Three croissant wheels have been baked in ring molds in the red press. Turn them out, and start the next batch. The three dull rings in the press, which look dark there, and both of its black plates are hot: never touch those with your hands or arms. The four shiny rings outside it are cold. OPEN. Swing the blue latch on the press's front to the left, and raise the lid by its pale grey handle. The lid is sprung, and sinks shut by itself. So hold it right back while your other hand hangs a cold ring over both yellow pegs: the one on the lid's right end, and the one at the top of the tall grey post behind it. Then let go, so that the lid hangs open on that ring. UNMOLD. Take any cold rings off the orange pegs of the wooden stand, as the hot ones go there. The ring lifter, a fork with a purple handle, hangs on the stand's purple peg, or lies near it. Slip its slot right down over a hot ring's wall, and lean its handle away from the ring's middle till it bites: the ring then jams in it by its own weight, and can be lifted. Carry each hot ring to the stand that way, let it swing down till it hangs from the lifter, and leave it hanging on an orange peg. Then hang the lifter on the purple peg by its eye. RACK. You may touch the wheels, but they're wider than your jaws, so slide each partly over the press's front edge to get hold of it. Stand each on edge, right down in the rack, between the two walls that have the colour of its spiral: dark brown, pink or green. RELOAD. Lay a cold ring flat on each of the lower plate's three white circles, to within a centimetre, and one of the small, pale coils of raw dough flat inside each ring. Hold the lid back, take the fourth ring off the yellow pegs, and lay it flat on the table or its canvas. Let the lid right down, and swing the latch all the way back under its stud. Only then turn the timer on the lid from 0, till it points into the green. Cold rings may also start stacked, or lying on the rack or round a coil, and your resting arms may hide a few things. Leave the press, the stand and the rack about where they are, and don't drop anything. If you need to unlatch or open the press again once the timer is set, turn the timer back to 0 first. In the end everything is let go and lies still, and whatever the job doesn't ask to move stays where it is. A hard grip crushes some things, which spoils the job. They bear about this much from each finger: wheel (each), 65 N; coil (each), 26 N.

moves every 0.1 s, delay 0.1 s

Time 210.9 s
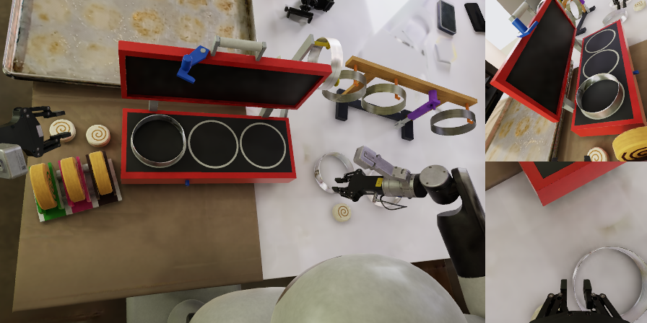C565 R629701315457588521541498591022e683644226 L458665323568547557527557422034e426647208

R501544496e500499501
R500524494e500499501
R500507497
hold
hold
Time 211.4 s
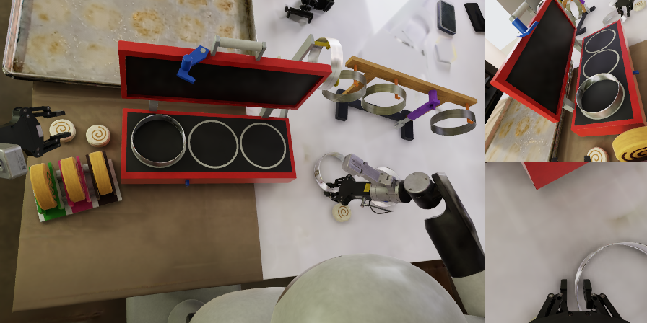C565 R629712314457588520541500591022e683644226 L458665323568547557527557422034e426647208

hold
R500500500500500500478
R500500500500500500478
R500500500500500500489
hold
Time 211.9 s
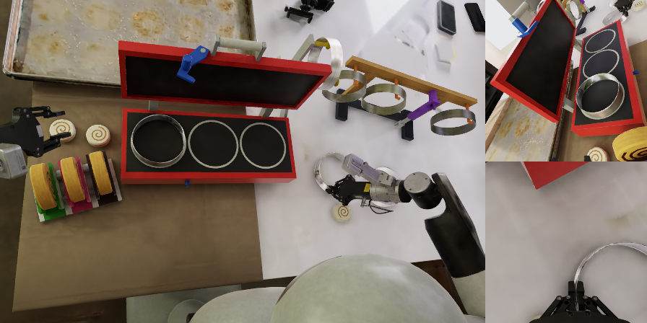C565 R629712314457588520541500591003e683644226 L458665323568547557527557422034e426647208

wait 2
R500494500
R500488500
R500484501
R500488501
R500488501
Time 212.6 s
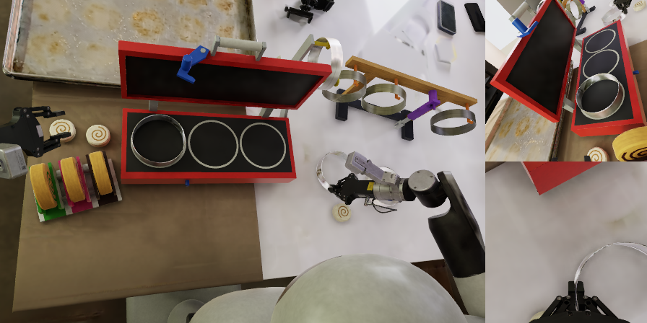C565 R629707314457588519541500591003e683644226 L458665323568547557527557422034e426647208

R501486500
R501485501
R500489501
R500488500
R500486500
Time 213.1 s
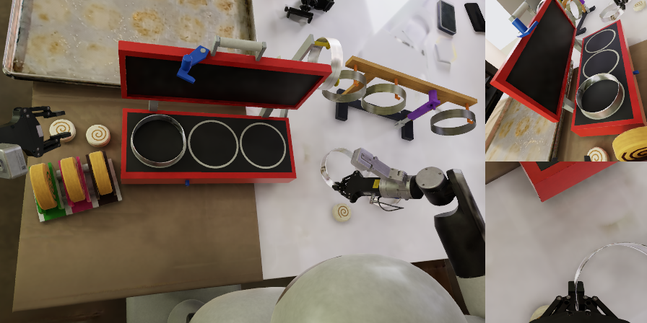C565 R629702314457588519541500591003e683644226 L458665323568547557527557422034e426647208

R501484501
R501489501
R500495501
hold
hold
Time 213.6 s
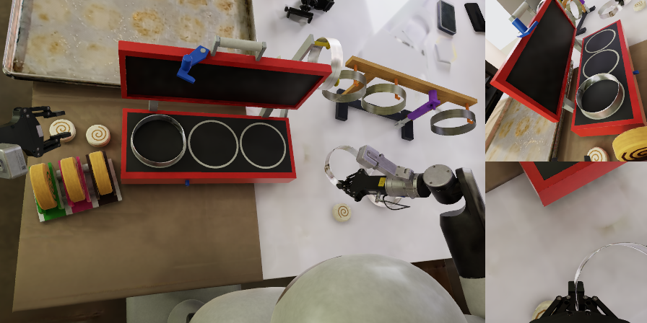C565 R629698314457588520541500591003e682644229 L458665323568547557527557422034e426647208

hold
R490494503500496501498e500499508
R463482508502488504498e501496525
R433467510504479507498e499492544
R415458504504472508498e495487556
R413456495504471508498e490484558
R427462489503475506498e488484548
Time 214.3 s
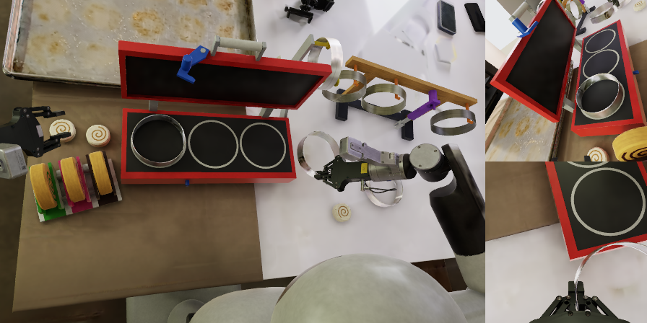C565 R596681314442581504506499600003e681640244 L458665323568547557527557422034e426647208

R455476490502483503498e490488532
R482491496501493501498e495495513
R496498500
hold
hold
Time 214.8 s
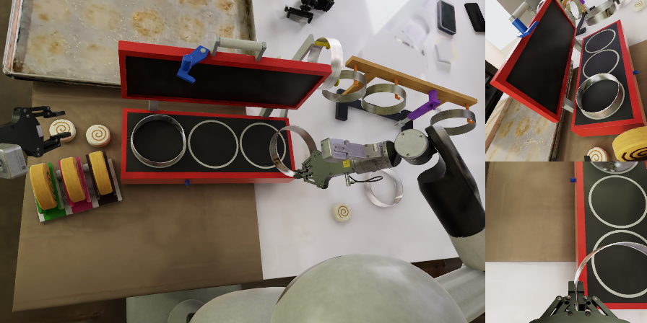C565 R585675311439580496491498600003e676636256 L458665323568547557527557422034e426647208

hold
R497500502e499499504
R490500506500498499498e494496514
R479501510499496497498e487492528
R469503514499495496498e479488539
R460505515499493495498e472486545
R453507513499492494498e464486549
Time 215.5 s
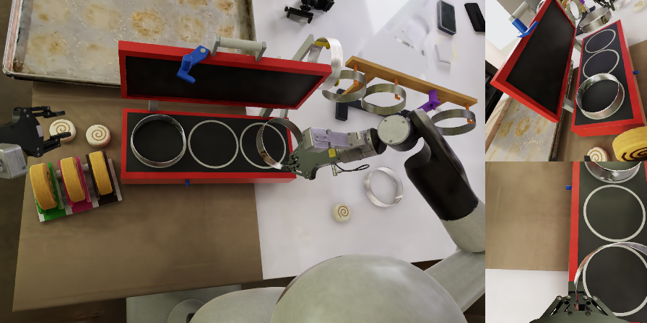C565 R571676317445583492483499599003e666632271 L458665323568547557527557422034e426647208

R447508510500492493498e458487548
R446510506500493493498e455488543
R449511502500493494498e455490537
R455510499500493495498e458493529
R465509497500495496498e466495521
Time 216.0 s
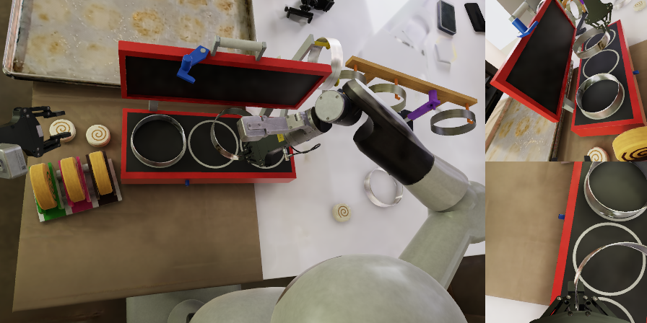C565 R546680318455588487472500596003e648627287 L458665323568547557527557422034e426647208

R478506498500497497498e479497512
R492504499e491499505
R499502499
hold
hold
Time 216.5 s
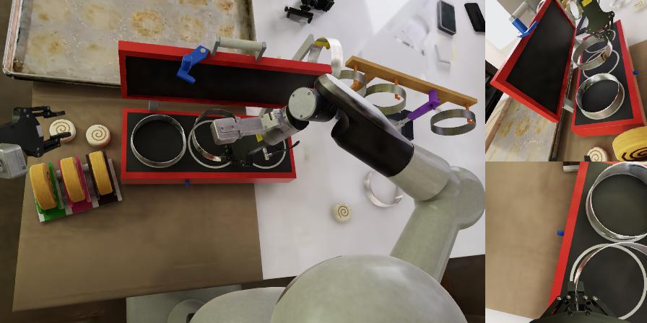C565 R542682318457589486470501595003e641627291 L458665323568547557527557422034e426647208

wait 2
R501511500e501505501
R500530500e502514502
R501535500e502516502
R501520498e502509501
R500504500
R500500501
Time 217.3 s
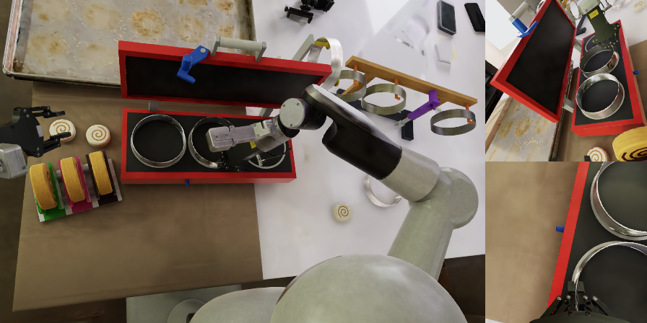C565 R542691318457589485470501596003e641630292 L458665323568547557527557422034e426647208

hold
hold
R500499500501500500520
R500499500501500500520
R500499500500500500515
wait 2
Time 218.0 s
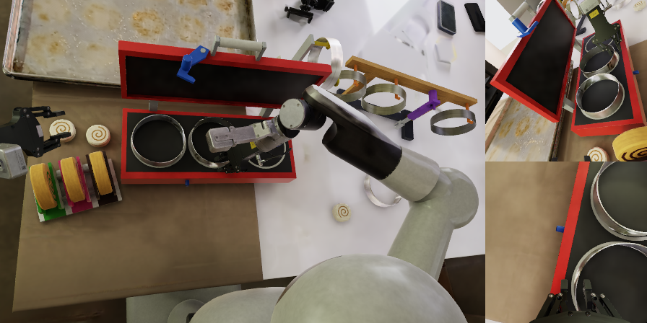C565 R542691318457589486470501595022e642630291 L458665323568547557527557422034e426647208

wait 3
R505491502500502500500e505498497
R515475504501506501500e515493490
R518471505502507502500e518492487
R510483503502504501500e511496492
R503496501
